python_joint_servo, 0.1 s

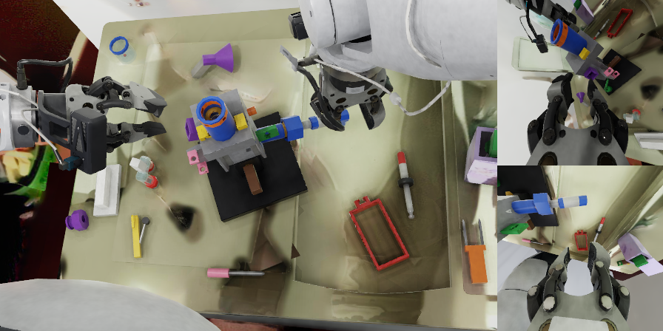R joints 26 -61 -42 -91 38 24 54, 412 -152 161, -6 8 -100, 36 -93 -10, 33. L joints -28 -34 55 -113 69 1 21, 376 93 240, 24 -84 -49, -70 20 -68, 24. Camera 105 -205 847, 31 25 -92, 11 -97 -23
right.servo_j([0.455, -1.056, -0.733, -1.593, 0.665, 0.416, 0.948])
right.gripper.move(0.033)
left.servo_j([-0.496, -0.591, 0.961, -1.976, 1.209, 0.015, 0.362])
left.gripper.move(0.024)

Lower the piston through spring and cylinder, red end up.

right.servo_j([0.381, -1.068, -0.759, -1.523, 0.664, 0.421, 0.920])
right.gripper.move(0.034)
left.gripper.move(0.025)
